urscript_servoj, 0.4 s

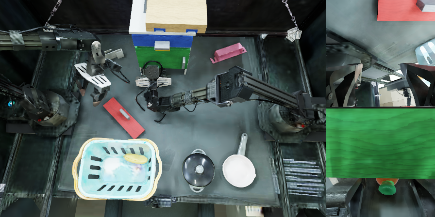R joints -3 59 -21 -86 80 129, 239 68 19, 99 5 -16, 5 -100 0, 56. L joints 29 -8 38 -18 87 -15, 23 291 120, -50 25 -83, -62 -77 14, 63. Camera -244 3 777, 34 2 -94, 3 -100 -1
servoj([-0.0531, 1.0309, -0.3652, -1.5062, 1.3948, 2.2428]) # right
rq_move(31) # right
servoj([0.5123, -0.1331, 0.6678, -0.3185, 1.5162, -0.2565]) # left
rq_move(3) # left

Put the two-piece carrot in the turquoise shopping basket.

servoj([-0.0658, 1.0319, -0.3642, -1.5144, 1.3829, 2.2326]) # right
rq_move(0) # left
